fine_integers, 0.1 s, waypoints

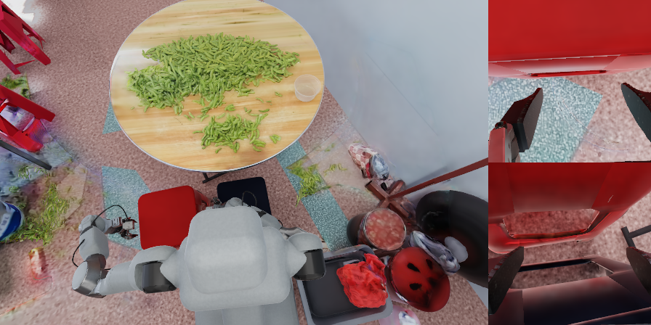R 304 140 410, 21 45 -87, 98 -3 22, 90. L 234 564 417, 4 -27 -96, -99 -14 -1, 69. Camera -6 -40 1935, 36 -2 -93, -9 -100 -1
30388,14045,41015,-20218,-20578,-7197,8957,23368,56357,41711,22259,-19353,3126,6892

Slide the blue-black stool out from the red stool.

30541,9829,40689,-20212,-20533,-6760,8956,23805,52688,41348,22193,-19388,3163,7019
